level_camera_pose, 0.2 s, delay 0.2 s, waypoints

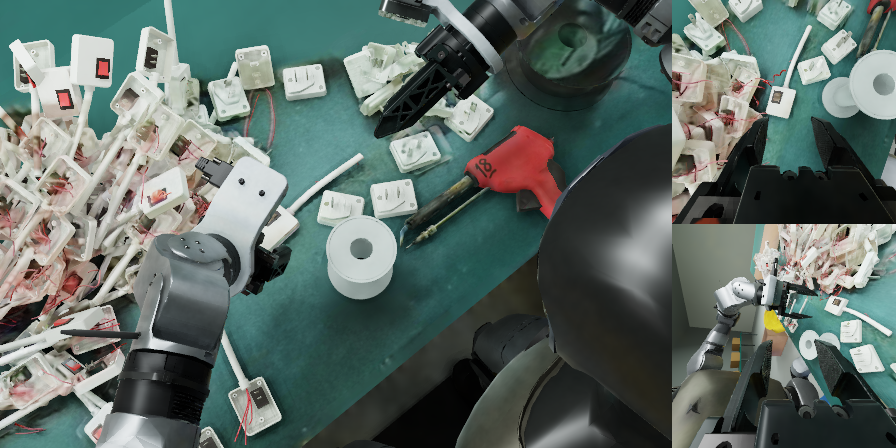R 37 607 303, -72 35 -60, 4 88 47, 46. L -77 714 235, 27 85 45, 86 0 -51, 48. Camera 770, -1 94 33, 100 1 0
R509652326428535440504588547046 L481678309527585545586500449048

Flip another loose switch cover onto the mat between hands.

R509652326428536440504588548046 L481678313532586539577501436048
